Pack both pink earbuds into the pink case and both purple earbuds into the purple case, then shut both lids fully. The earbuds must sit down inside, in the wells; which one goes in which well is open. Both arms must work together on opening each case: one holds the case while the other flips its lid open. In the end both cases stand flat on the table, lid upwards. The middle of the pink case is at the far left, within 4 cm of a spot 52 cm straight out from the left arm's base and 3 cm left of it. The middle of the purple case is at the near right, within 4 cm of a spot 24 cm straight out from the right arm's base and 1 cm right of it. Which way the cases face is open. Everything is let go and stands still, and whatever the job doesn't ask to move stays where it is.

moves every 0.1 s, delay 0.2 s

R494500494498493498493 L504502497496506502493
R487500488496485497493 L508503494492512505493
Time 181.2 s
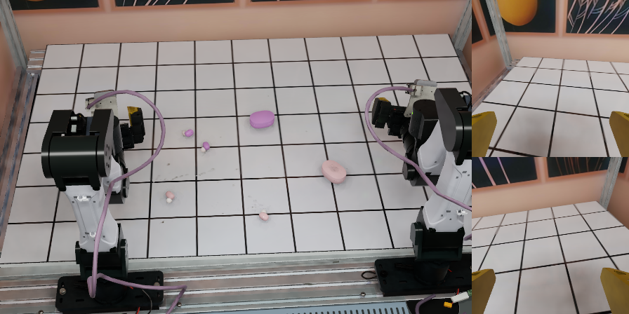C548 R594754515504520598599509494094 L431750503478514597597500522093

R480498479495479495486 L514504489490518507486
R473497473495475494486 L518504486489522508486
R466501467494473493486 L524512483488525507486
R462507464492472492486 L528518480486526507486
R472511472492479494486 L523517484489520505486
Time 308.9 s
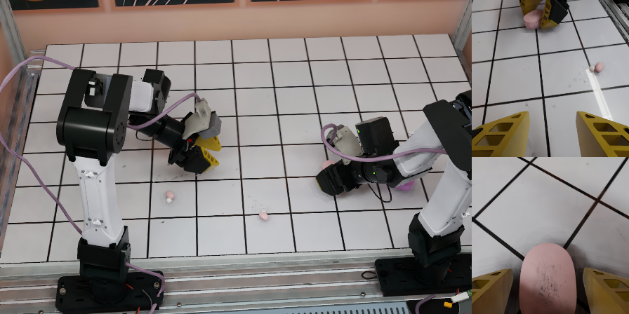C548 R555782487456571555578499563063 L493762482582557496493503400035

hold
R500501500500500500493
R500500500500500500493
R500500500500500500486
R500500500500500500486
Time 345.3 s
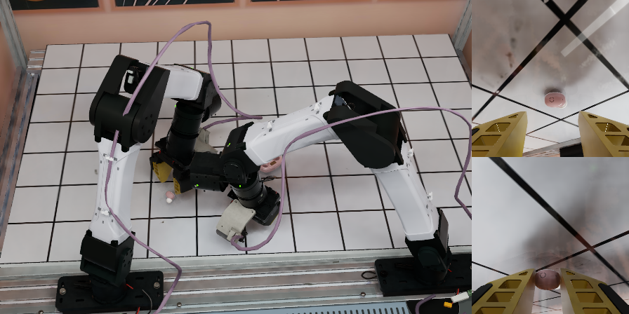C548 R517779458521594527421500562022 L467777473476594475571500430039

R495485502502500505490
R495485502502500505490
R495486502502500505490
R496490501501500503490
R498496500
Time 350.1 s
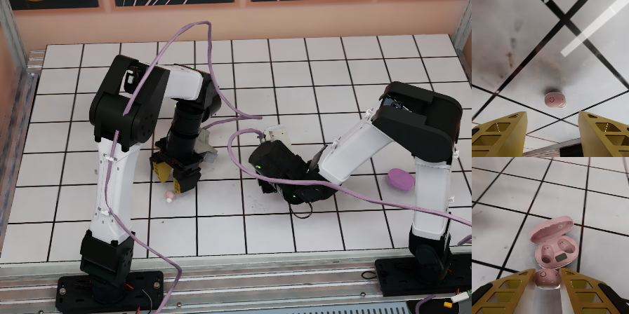C548 R520771485482553583597494524021 L467777473476594475571500430039

R498490513510525527490
R499490511510525527490
R500493510510525526490
R502495508509525525490
R505499506508524523490
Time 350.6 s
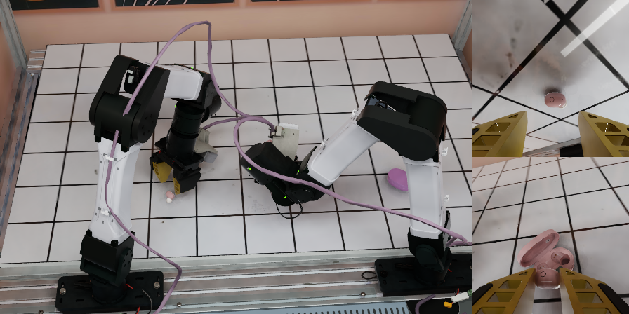C548 R520769489494545589598518498021 L467777473476594475571500430039

R506504502506518515490
R507509499505512508490
R507512498504508502490
R505511498503506500490
R504510498503504500490
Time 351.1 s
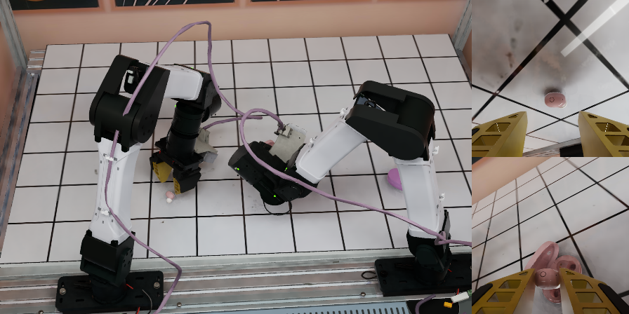C548 R521768492504541591591537480021 L467777473476594475571500430039

R503508498504503500490
R502507498504503500490
R502507499504503500490
R502505499504503500490
R502504499504503501490
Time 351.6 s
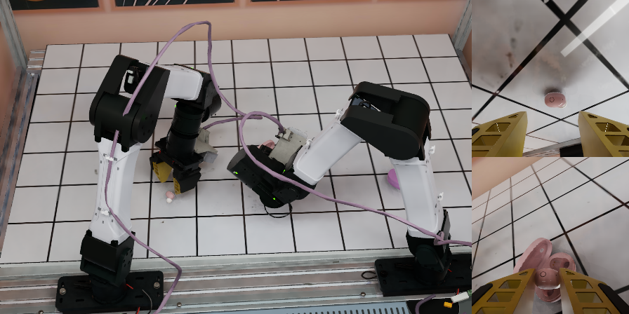C548 R521771491506541591591536478021 L467777473476594475571500430039

R502504499504503501490
R502504499504503501490
R501503499504502501490
R500500500503501502490
R499498500502501502504
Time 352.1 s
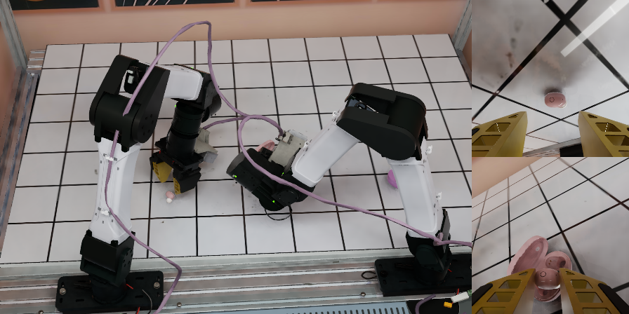C548 R522772491508540591591535477021 L467777473476594475571500430039

hold
R501501499500500500490
hold
R501502500500500499504
R501502499
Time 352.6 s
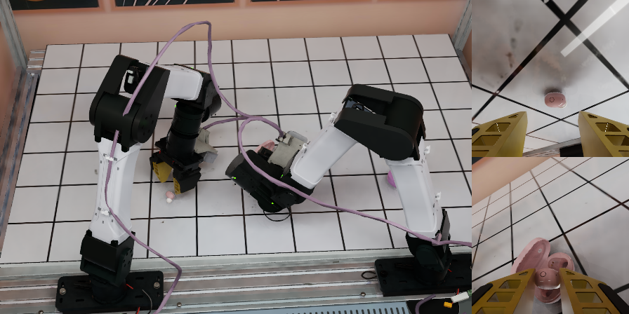C548 R522771491508538592590538477021 L467777473476594475571500430039

R501502499499500499490
hold
R501501500499500499504
hold
R501501500499499499490
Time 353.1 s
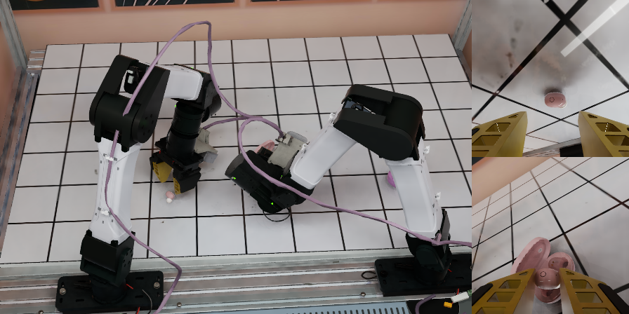C548 R522771491508538592590538477021 L467777473476594475571500430039

hold
R501501500499499499504
hold
R501501500499500499490
hold
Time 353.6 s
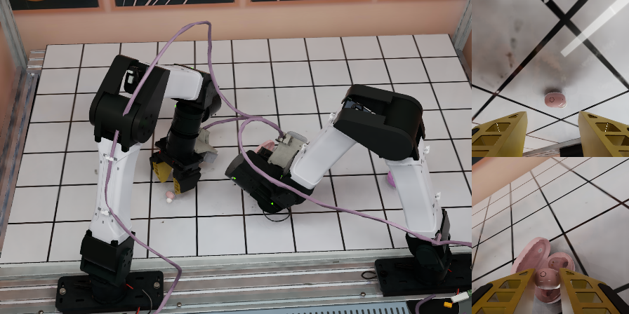C548 R522771491508538592590538477021 L467777473476594475571500430039

R501501500499500499504
hold
R500500500500500500490
hold
R500500500500500501504
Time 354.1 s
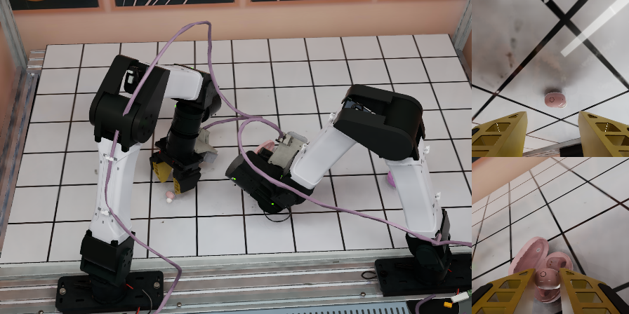C548 R522772491508538592590537477021 L467777473476594475571500430039

R501501505
R503503509500501500490
R503503511500502500490
R502503512500502500504
R501504511500502500500
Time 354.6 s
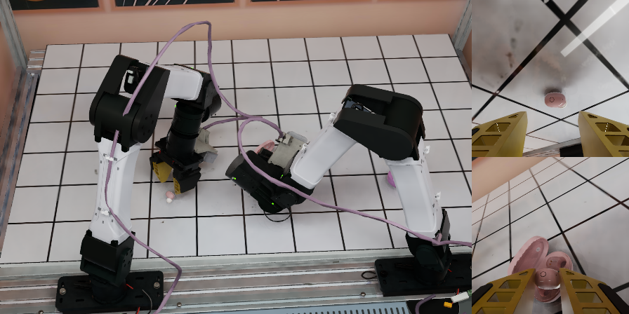C548 R522772491508539592590536476021 L467777473476594475571500430039

R498504511501502501490
R496502510
R495501510502502502504
R494499511502503502500
R493498511502503503490
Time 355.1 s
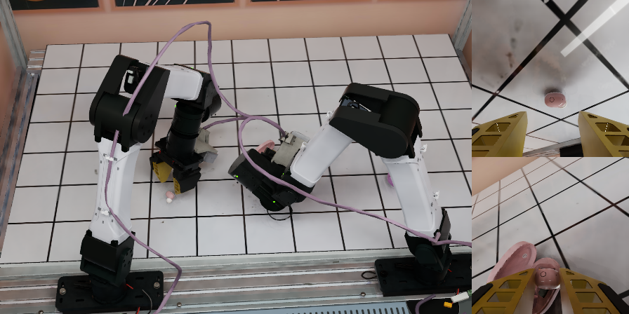C548 R525775494512540591590533473021 L467777473476594475571500430039

R495498510502503503490
R498498507502503502504
R498499506501502501500
R498498506501502502490
R498498506502502502490
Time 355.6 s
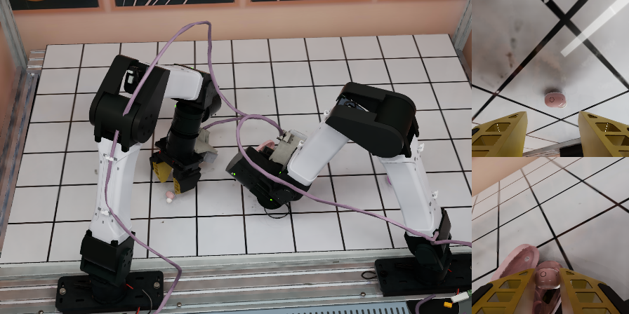C548 R524775495513539591590534473021 L467777473476594475571500430039

R498498505501502501504
R499499503
R499498501501501501490
hold
R502499500501501500504
